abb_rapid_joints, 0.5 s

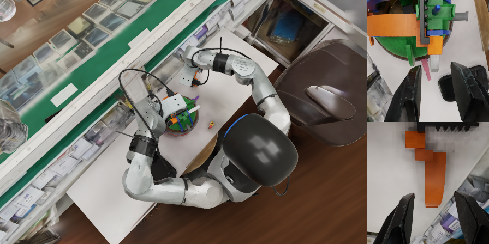R joints -83 -37 82 43 -8 4 76, 374 -175 71, 9 -21 -97, 92 40 0, 39. L joints -117 60 -91 -10 -45 44 -75, 257 71 191, -11 -25 -96, -97 23 6, 27. Camera 82 155 919, 18 -16 -97, -67 -74 0
T_ROB_R: MoveAbsJ [-83.2,-37.1,81.6,43.0,-7.7,4.1,75.9], vmax, fine, tool0;
T_ROB_R: g_MoveTo 39.3;
T_ROB_L: MoveAbsJ [-116.9,60.1,-91.0,-9.8,-45.5,44.0,-75.5], vmax, fine, tool0;
T_ROB_L: g_MoveTo 26.9;

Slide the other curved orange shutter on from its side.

T_ROB_R: MoveAbsJ [-83.4,-37.1,82.0,43.2,-8.3,4.2,75.7], vmax, fine, tool0;
T_ROB_R: g_MoveTo 40.7;
T_ROB_L: g_MoveTo 26.2;
